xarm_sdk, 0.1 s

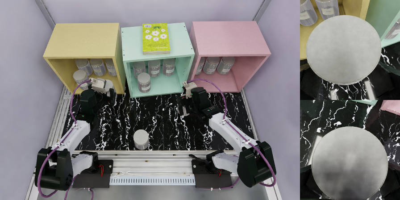R 303 -187 118, 68 25 -69, 35 -94 0, 81. L 364 243 164, 93 -24 -29, -26 -97 0, 81. Camera -144 4 974, 49 1 -87, 0 -100 -1
right.set_servo_cartesian([303.1, -186.7, 118.1, 179.8, -46.1, 20.5])
right.set_gripper_position(790)
left.set_servo_cartesian([363.6, 243.4, 164.0, -179.8, -73.2, -15.0])
left.set_gripper_position(791)

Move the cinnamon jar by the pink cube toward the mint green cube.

right.set_servo_cartesian([325.8, -146.4, 136.4, 180.0, -49.5, 29.9])
right.set_gripper_position(484)
left.set_servo_cartesian([383.1, 274.5, 161.7, -177.2, -75.6, -14.5])
left.set_gripper_position(485)
